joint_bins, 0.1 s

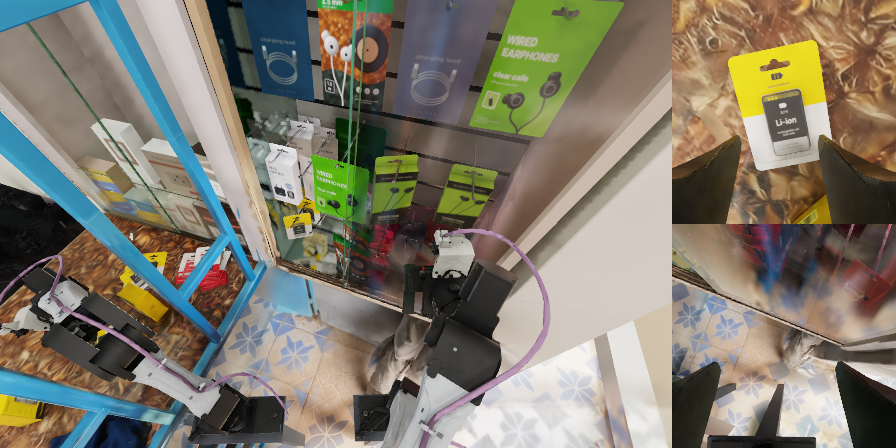R joints -34 46 74 -67 -28 -20, 190 -242 303, 83 2 -56, 1 -100 -1, 87. L joints 60 118 94 -42 -24 -44, 189 627 75, -17 52 -84, 95 32 1, 58. Camera -82 -61 866, 62 1 -78, -1 -100 -3

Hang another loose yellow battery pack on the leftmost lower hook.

128 128 128 128 128 128 255 128 132 130 126 128 125 168
